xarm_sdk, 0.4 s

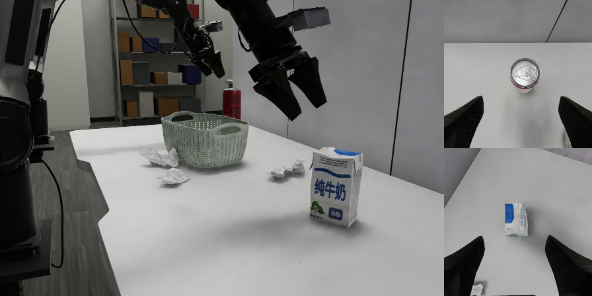R 422 -271 177, 37 -43 -82, -86 -50 -13, 74. L 488 325 196, 54 1 -84, 3 -100 0, 90. Camera 81 -800 255, 35 91 -23, 93 -36 0
right.set_servo_cartesian([421.6, -271.2, 177.4, -171.1, -33.7, -65.0])
right.set_gripper_position(638)
left.set_servo_cartesian([488.4, 324.8, 196.2, 180.0, -32.7, 1.6])
left.set_gripper_position(770)

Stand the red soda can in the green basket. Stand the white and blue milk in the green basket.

right.set_servo_cartesian([433.3, -266.9, 166.8, -171.4, -36.0, -66.6])
right.set_gripper_position(631)
left.set_servo_cartesian([492.8, 320.5, 199.0, 180.0, -33.3, 1.2])
left.set_gripper_position(762)
